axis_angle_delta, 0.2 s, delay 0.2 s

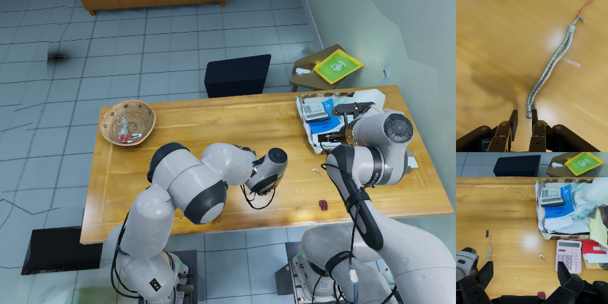R 351 -356 396, 48 1 -88, 1 -100 -1, 89. L 307 -150 27, 0 1 -100, 53 -85 0, 24. Camera -130 39 1227, 48 -2 -88, -7 -100 -2

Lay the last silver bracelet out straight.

left position: 0.4 -0.3 -1.4; rotation: -0.10 0.26 -0.96 0.8; gripper: 2.4
